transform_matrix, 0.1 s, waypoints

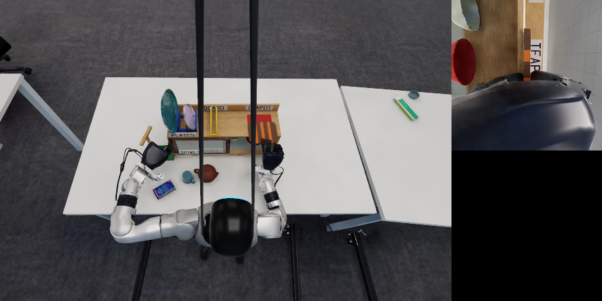R 368 -148 191, 96 29 0, -1 1 100, 7, tips -18 73 116, -17 96 117, -53 46 56. L 273 277 197, 51 12 -85, 61 -75 26, 39, tips 10 60 125, 15 114 123, 51 52 62. Camera -139 14 1049, 46 0 -89, 4 -100 2
right matrix: -0.288 -0.005 0.958 0.368 0.958 0.012 0.288 -0.148 -0.013 1.000 0.001 0.191; gripper: 0.007; thumb: -0.018 0.073 0.116; index: -0.017 0.096 0.117; middle: -0.053 0.046 0.056
left matrix: 0.608 0.607 0.511 0.273 0.648 -0.752 0.122 0.277 0.459 0.257 -0.851 0.197; gripper: 0.039; thumb: 0.010 0.060 0.125; index: 0.015 0.114 0.123; middle: 0.051 0.052 0.062

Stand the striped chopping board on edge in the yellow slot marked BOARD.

right matrix: -0.277 -0.005 0.961 0.363 0.961 0.007 0.277 -0.148 -0.008 1.000 0.003 0.201; gripper: 0.000
left matrix: 0.610 0.606 0.510 0.273 0.647 -0.753 0.121 0.277 0.458 0.256 -0.851 0.196; gripper: 0.046; thumb: 0.009 0.060 0.124; index: 0.014 0.113 0.123
